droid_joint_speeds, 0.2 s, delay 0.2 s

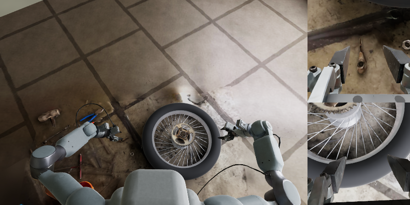R joints -37 29 -5 66 12 -6 -68, 473 -418 237, 19 46 -87, 92 -39 0, 61. L joints 3 -37 74 -67 -44 -1 35, 479 244 130, 18 -53 -83, -95 -32 0, 46. Camera 25 4 1541, 45 1 -89, 3 -100 0

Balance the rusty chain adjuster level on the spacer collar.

[0.00, 0.00, 0.00, 0.00, 0.00, 0.00, 0.00, 0.39, 0.29, -0.28, -0.27, 0.49, 0.25, -0.13, 0.16, 0.54]
